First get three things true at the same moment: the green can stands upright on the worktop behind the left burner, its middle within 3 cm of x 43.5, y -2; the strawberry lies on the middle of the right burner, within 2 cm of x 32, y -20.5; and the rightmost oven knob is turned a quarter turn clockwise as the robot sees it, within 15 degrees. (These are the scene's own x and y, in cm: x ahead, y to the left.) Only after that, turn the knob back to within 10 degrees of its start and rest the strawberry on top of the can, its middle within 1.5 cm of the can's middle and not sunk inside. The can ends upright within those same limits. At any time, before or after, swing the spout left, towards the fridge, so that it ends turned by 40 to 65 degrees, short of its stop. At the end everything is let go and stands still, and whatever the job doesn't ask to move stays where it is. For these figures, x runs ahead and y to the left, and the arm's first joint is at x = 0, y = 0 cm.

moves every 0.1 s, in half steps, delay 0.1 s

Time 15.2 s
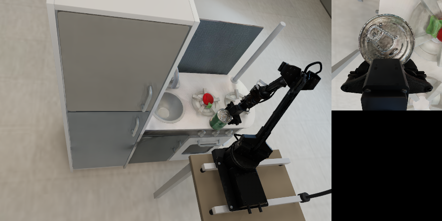C557 R631718376489599497521500402041

R447492473501534493500
R444492479501532493500
R443494481501532493500
R443494484500530494500
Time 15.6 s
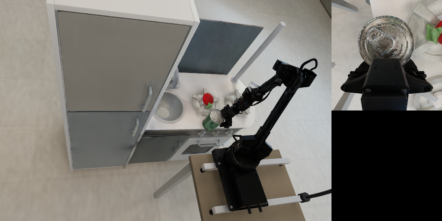C557 R622718372494600500491499400041

R445494485500528494500
R452494486500528497500
R457494490501528498500
R464494490501534498500
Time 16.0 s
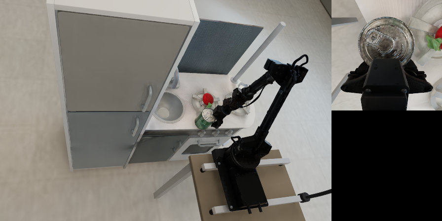C557 R614717370497600499465498406041

R465496492502530501500
R465496494502530501500
R465496494500536500500
R466496500503532500500
